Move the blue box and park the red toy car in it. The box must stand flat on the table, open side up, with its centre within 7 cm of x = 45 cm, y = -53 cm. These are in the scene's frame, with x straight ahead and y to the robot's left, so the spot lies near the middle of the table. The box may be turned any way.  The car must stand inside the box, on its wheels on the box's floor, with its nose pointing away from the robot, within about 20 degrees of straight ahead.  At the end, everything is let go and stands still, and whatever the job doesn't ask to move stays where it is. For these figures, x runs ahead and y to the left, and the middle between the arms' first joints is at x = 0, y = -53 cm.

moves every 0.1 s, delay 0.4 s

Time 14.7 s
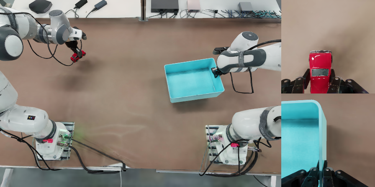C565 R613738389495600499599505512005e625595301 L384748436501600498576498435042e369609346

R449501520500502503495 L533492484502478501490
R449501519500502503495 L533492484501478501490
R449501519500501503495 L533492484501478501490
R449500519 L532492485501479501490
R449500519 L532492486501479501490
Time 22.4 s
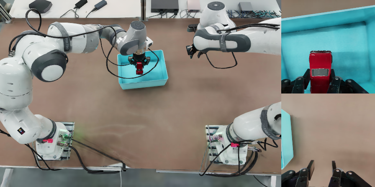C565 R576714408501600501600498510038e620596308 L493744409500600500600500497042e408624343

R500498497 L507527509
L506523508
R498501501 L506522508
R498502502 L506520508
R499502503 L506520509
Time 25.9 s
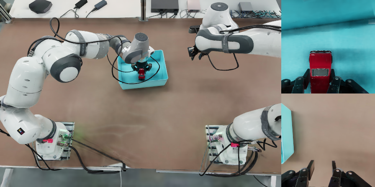C565 R577714405500600500599500511038e621595305 L496765412499600500600501499042e415636349

L499498500499500499526
L499499499499500499518
L499494498499500499505
L499488497
L500471497
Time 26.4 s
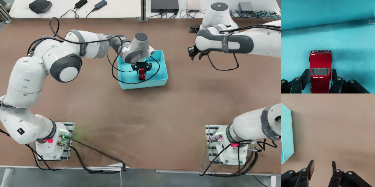C565 R577714405500600500599500511038e621595305 L496764412499600501600501499056e415636349

L500456497
L500441497
L500432497
L500428496
L500429495
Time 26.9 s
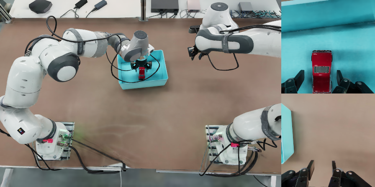C565 R577714405500600500599500511038e621595305 L495760412500600501600500499067e413633348

L501437495
L503444496
L505459497
L507471498497500498500
L509486500497500498500
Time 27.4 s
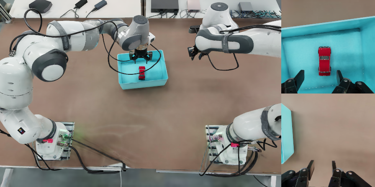C565 R577714405500600500599500511038e621595305 L495734413499600502600501499067e407623343

L510496501497500498500
L511502501497500498500
L511503501497500498500
L512503502497500498500
L511503503498500498500
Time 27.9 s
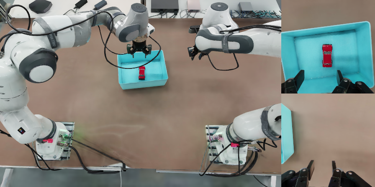C565 R577714405500600500599500511038e621595305 L493718411498600502600502499067e403617339

L509503504
L506503503
L503502502
hold
hold
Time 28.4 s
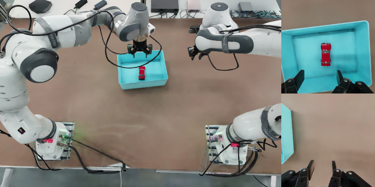C565 R578714405500600500599500511038e621595305 L494718411499600500600501500067e404618339

L499498499
L498498498
L498499498
L498499498
L498499499
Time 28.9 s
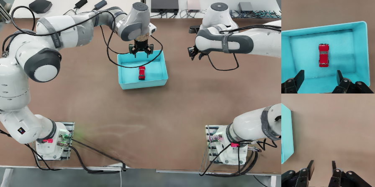C565 R578714405500600500599500511038e621595305 L496719412500600500600500499067e405619341

L498499499
L498499499
L498499499
L498499499
L498499499
L498499499
L498499499
L498500499
L498501499
L498501499
L498501499
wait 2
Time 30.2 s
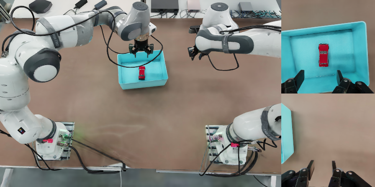C565 R578714404500600500599500511038e621595305 L496719412500600500600500499067e405619340

hold
hold
L501500502
L501501501
L502501501
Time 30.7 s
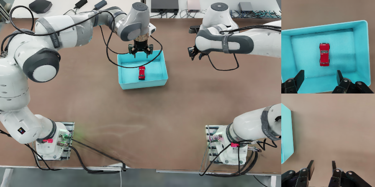C565 R578714404500600500599500511038e621595305 L495719411499600499600501499067e404619340

L502501501
L502500501
L502500501
hold
hold
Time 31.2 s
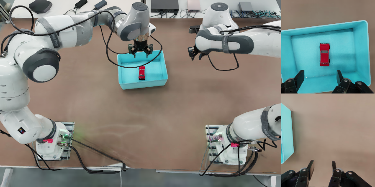C565 R578714404500600500599500511038e621595305 L495719411499600499600501499067e404619340

hold
hold
hold
hold
hold
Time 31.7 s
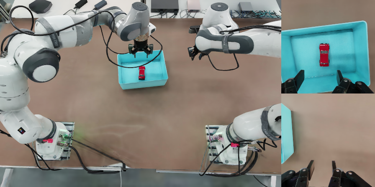C565 R578714404500600500599500511038e621595305 L495719412500600500600500499067e404619340

done
